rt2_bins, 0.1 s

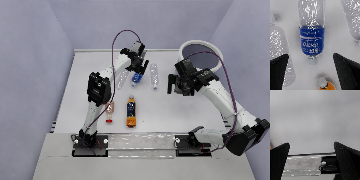R 236 -197 198, 41 2 -91, -9 -99 -6, 86. L 448 28 117, 42 -21 -88, -42 -91 1, 86. Camera -113 42 851, 49 0 -87, -1 -100 0

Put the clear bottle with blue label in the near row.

0 121 111 126 125 120 127 0 128 128 128 128 128 128 1
